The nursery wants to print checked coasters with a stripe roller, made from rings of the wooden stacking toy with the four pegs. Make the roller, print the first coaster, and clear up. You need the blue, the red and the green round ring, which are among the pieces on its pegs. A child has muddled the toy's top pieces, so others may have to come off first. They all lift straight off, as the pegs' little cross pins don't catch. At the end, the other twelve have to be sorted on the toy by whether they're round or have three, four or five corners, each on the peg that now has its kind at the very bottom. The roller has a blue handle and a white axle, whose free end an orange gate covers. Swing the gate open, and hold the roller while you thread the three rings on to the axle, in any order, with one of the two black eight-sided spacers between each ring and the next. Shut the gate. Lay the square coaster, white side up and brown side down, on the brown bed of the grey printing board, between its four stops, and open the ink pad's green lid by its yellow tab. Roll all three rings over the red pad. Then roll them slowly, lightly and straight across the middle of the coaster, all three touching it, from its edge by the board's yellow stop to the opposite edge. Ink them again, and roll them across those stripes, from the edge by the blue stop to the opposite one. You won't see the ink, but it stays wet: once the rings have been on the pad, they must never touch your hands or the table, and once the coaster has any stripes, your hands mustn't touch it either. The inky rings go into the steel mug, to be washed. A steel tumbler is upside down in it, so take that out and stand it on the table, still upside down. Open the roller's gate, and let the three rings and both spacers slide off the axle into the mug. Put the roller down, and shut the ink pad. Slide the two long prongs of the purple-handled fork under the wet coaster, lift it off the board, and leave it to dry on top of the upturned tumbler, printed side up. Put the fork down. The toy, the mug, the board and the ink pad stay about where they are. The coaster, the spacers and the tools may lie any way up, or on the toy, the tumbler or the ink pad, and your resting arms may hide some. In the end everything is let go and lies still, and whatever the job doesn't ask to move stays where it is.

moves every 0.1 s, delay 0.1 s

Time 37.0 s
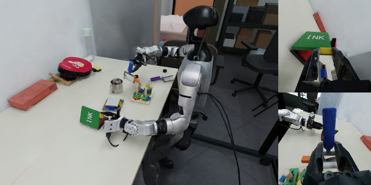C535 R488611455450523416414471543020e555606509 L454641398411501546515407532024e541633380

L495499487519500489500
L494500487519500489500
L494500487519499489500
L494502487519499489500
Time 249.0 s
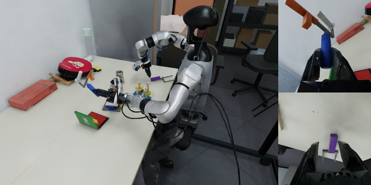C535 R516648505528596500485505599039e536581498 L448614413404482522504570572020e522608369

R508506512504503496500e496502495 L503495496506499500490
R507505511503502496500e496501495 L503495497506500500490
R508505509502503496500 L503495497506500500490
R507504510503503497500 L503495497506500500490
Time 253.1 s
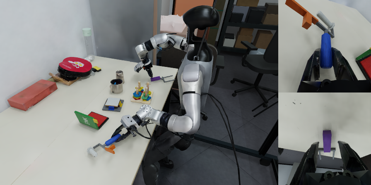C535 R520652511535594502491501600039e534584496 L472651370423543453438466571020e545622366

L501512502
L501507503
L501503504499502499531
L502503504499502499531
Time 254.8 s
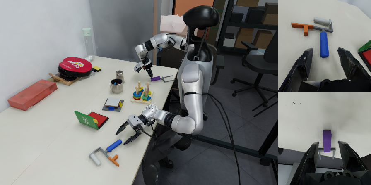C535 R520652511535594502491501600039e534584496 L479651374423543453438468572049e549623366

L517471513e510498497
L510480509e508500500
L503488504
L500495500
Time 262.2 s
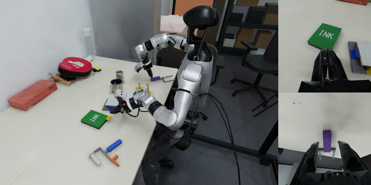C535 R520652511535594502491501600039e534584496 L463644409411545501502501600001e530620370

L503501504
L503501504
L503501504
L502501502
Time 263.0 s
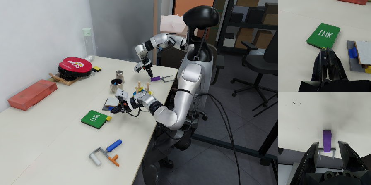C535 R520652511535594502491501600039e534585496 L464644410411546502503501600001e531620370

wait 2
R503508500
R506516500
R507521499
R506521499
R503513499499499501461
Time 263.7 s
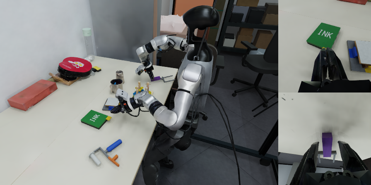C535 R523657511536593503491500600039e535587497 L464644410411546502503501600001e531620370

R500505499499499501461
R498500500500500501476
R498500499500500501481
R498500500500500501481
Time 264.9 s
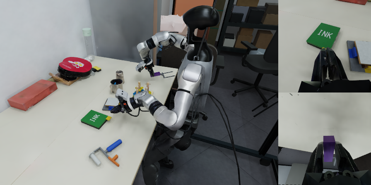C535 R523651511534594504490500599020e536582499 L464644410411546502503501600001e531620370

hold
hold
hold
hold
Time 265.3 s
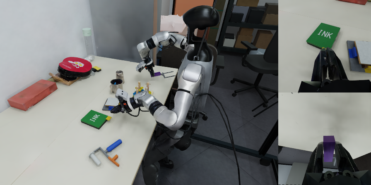C535 R523651511535594503490500600020e536581499 L464644410411546502503501600001e531619370

hold
R490489495500495502490 L493493490
R481478491501491504490 L486486480
R476472488502488505490 L480481472
R485482493502491502490 L485488478
R485484492502490502490 L484488476
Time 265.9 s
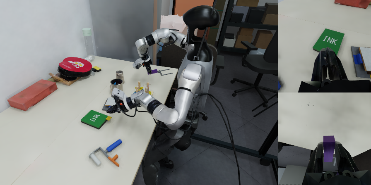C535 R517643507529595506481499598020e535576496 L460640405411545503504501600001e530615367

R481481491503489504490 L482485473
R475476488503486506490 L478480466
R476477487503486506490e496481480 L477480466
R477478487503485505490e496482480 L477480465
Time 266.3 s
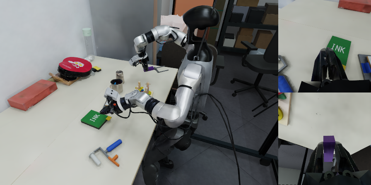C535 R510635503523597513467495594020e534571491 L454634396411545503504502600001e529608364

R479480486502486505490 L477479465
R478480485502485505490 L484483476
R475476485504482507490 L491490486
R480482489503486505490 L496495493
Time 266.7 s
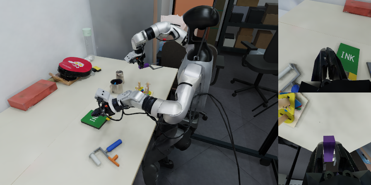C535 R502627496513598517452491587020e533565485 L448629388411546503504501600001e528603362

R481483487503485505490 L496495494
R478481484504482505490 L497495494
R475479481505478506490 L497495494
R477482480504477505490 L498496496
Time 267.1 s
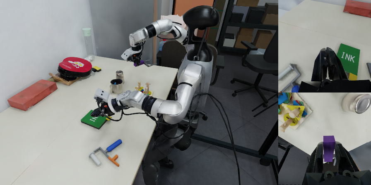C535 R494619489501598522433485573020e534561480 L447628387411546502503501600001e528603362

R480484481504477504490 L499498497
R482486480505477504490 L500499498
R484490480505477503490
R486492480505477502490
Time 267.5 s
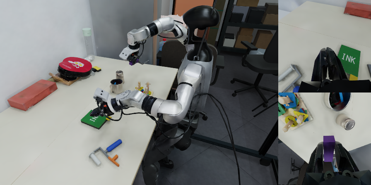C535 R488615482492597525419479555020e534558476 L447628387411545502502501600001e528602362

R487494481506476501490
R489496481506476501490
R491499481506476500490
R492501481506477500490
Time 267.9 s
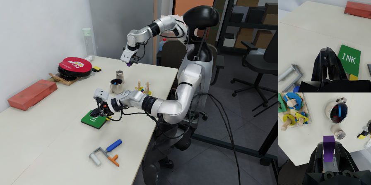C535 R485613475484595526407476529020e535556473 L447628386411546502502501600001e528602362

R493503480506476499490
R495504481506476499490
R497506481506476499490
R498508481507477498490
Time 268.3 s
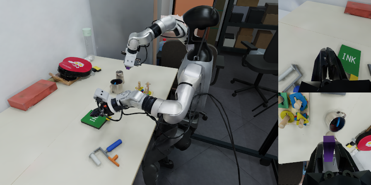C535 R484615468478594527403477501020e535556471 L447628386411546502502501600001e528602362

R500511480506477498490
R501511480506477498490e497505500
R503513480505477497490e497505502
R504514480505476497490
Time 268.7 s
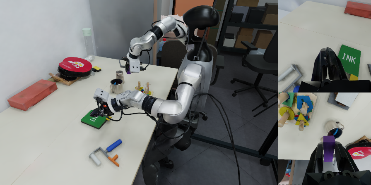C535 R485619462474593526406481473020e535556470 L447628386411546502502501600001e528602362

R506515480505477497490
R509518479505476496490
R511520479504476495490
R512520479503476495490
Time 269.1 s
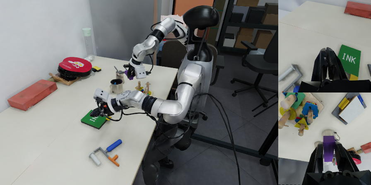C535 R488624455471593524416488447020e534557469 L447628386411546502502501600001e528602362

R515522479503477495490
R516522479502477494490
R519523480502477494490
R520523480501477494490
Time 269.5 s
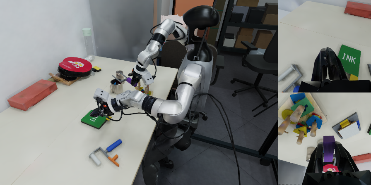C535 R494631448471594519433495426020e533559467 L447628386411546502502501600001e528602362

R524525480501477493490
R525525480501477492490
R527525480500477492490e493513499
R527524482499478493490e493513500
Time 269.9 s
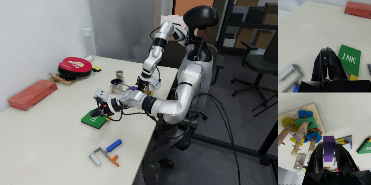C535 R502639442474596514455501411020e532561465 L447628386411546502502501600001e528602362

R519516487499484495490
R518513489499487496490
R518514490499489495490
R519515490499489495490
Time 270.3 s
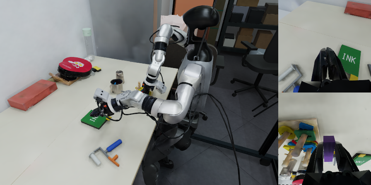C535 R509645438478597508474502404020e531564464 L447628386411546502502501600001e528602362

R515513492499490495490
R512510494499492496490
R507510497499495497490
R502510498500496498490
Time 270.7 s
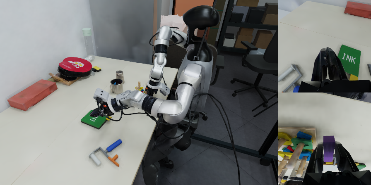C535 R513648436481598505482502402020e530566463 L447628386411546502502501600001e528602362

R499510499500497498490
R496509499
R496509499499498499490
R498508499
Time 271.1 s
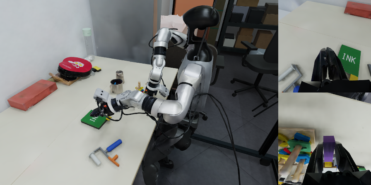C535 R512650436482598505485502401020e529568463 L447628386411546502502501600001e528602362

R500505499
R501503499
R502503499
R502502499
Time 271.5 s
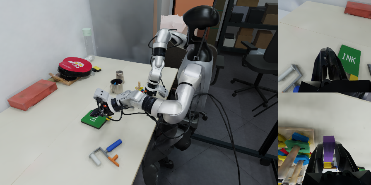C535 R511651436482598505486502401020e529569463 L447628386411546502502501600001e528602362

R502502499
R501502499
hold
hold
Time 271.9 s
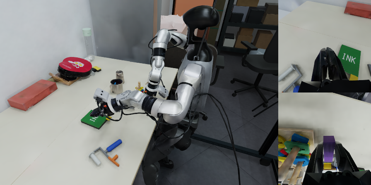C535 R512652436483598504486502401020e529569463 L447628386411546502502501600001e528602362

hold
hold
R495500500
R491501500499500499490
R484501501
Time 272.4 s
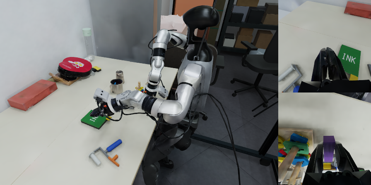C535 R511652435483598503486501401020e528570463 L447628386411546502502501600001e528602362

R481500502
R478499504
R478499504
R478499504
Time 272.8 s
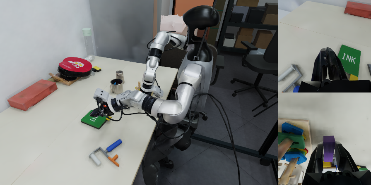C535 R504653436484599502486500401020e527573464 L447628386411546502502501600001e528602362

R477498504
R479498504
R480498504
R484498504
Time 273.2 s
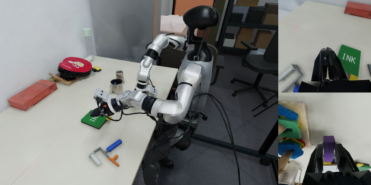C535 R498653437484599502486500401020e527576464 L447628386411546502502501600001e528602362

R486498503
R490495502
R492492502
R495486502
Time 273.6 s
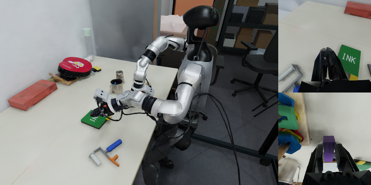C535 R494653437484599502487500401020e526578464 L447628386411546502502501600001e528602362

R496481501
R497477500
R500477498
R501484498
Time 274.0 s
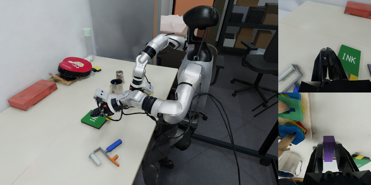C535 R493647438483598504487501401020e527576464 L447628386411546502502501600001e528602362

R501491498
R501496498
R499496499
R498496499
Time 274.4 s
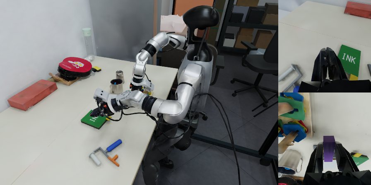C535 R493645438484599503488501401020e527574464 L447628386411546502502501600001e528602362

R498496499
R498497499
R499498500
R499498500
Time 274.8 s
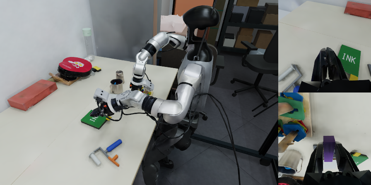C535 R493644438484599503487501401020e527573464 L447628386411546502502501600001e528602362

hold
hold
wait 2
R502481512501502500490
R504460524501504500490
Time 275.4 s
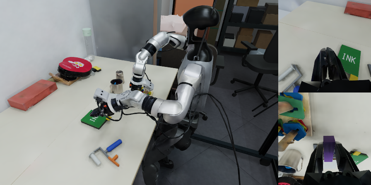C535 R492642439483598503486501401020e528570467 L447628386411546502502501600001e528602362

R507462532500505499490
R511476531500503498490
R511485533500502497490
R507491524
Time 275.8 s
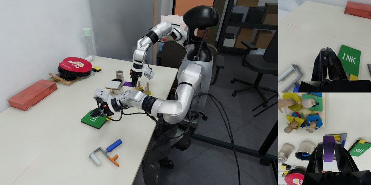C535 R493630449482598504479500402020e532562474 L447628386411546502502501600001e528602362

R506494527501501499490
R505495533
R505493541502502500490e512497529
R505496528e508501521
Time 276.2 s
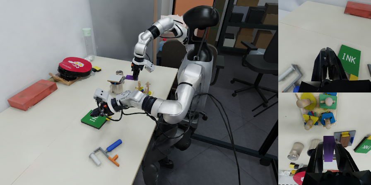C535 R495626462483598504475500403020e536559482 L447628386411546502502501600001e528602362

R505499528502500499490
R505500531501500500490
R505501540501502500490
R505503529
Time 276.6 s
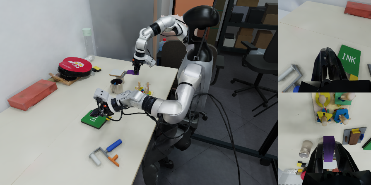C535 R497624474483598505472500404020e539559490 L447628386411546502502501600001e528602362

R505506529501501499490
R504507534501502500490
R504508540502503500490
R503506529
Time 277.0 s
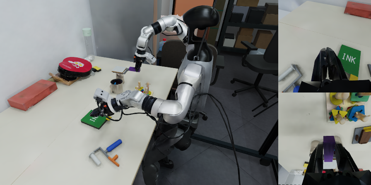C535 R498626483483598506470500405020e542560495 L447628386411546502502501600001e528602362

R501510523501501499490
R500513519501502499490
R499514518
R499510515501502501490
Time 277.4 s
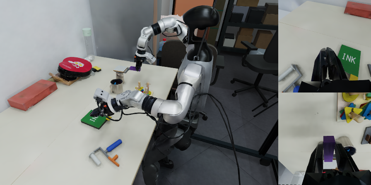C535 R499630491484599506467501406020e543563498 L447628386411546502502501600001e528602362

R499508512e500509506
R497507509
R494506504
R492505503
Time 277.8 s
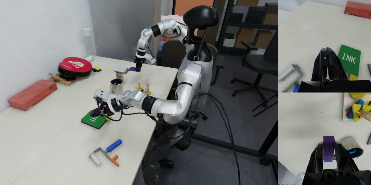C535 R499633495484598507465501406020e543566500 L447628386411546502502501600001e528602362

R493506502
R493506502
R495504501
R497502500
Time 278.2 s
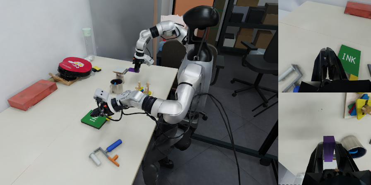C535 R496635495484598507465501406020e541568499 L447628386411546502502501600001e528602362

hold
hold
hold
hold
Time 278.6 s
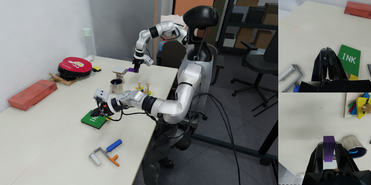C535 R496635495484598507465501406020e541568499 L447628386411546502502501600001e528602362

hold
hold
R500503500
R499505499
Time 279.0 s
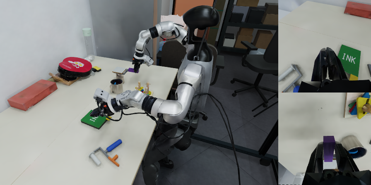C535 R496635495484598507466501406020e540568499 L447628386411546502502501600001e528602362

R499507500
R499506500
R502505499
R506505497
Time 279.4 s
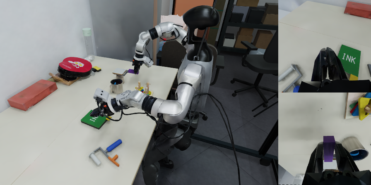C535 R496637495484598507466501406020e540569499 L447628386411546502502501600001e528602362

R514504494
R518502493
R521500492
R521501491
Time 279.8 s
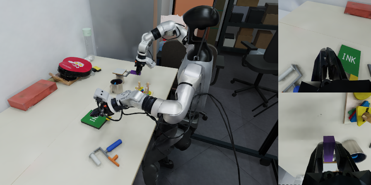C535 R501638493483598507466500406020e544567502 L447628386411546502502501600001e528602362

R522501491
R522501491
R522501491
R521502492
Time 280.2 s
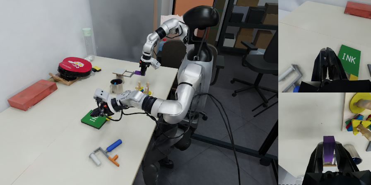C535 R507638491483598507465500406020e548565504 L447628386411546502502501600001e528602362

R516502493
R514492495
R513481495
R511485496
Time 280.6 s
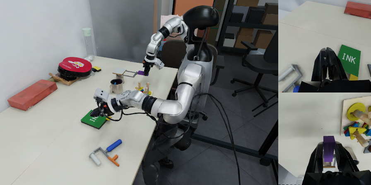C535 R512634490481598508466501406020e552564505 L447628386411546502502501600001e528602362

R509496495498500497490e505501503
R506502496498500497490e502504503
R503501497
R501499498
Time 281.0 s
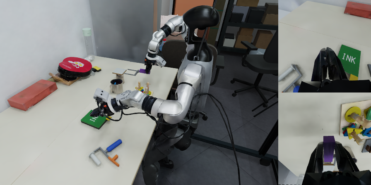C535 R513633489483598507466501406020e554563506 L447628386411546502502501600001e528602362

R502500498
R502501499
hold
hold
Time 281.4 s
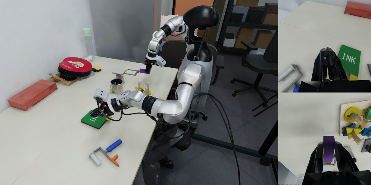C535 R514633489483598507466501406020e555563506 L447628386411546502502501600001e528602362

hold
hold
R507514501501500504490
R512527504503500507490
R515535506505499510490
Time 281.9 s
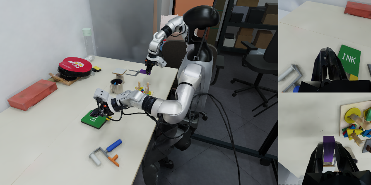C535 R517637489481598507464500407020e556565508 L447628386411546502502501600001e528602362

R508523504504498508490
R507522503503498509490
R510528504504499509490
R513531505504499510490
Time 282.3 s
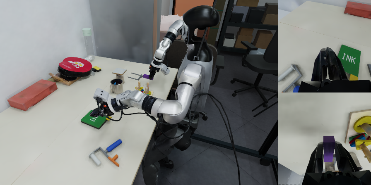C535 R520646491474596511464500407020e557570511 L447628386411546502502501600001e528602362

R505525502503498508490
R499521500501498505490
R498517499501498502490
R498514502e497514502
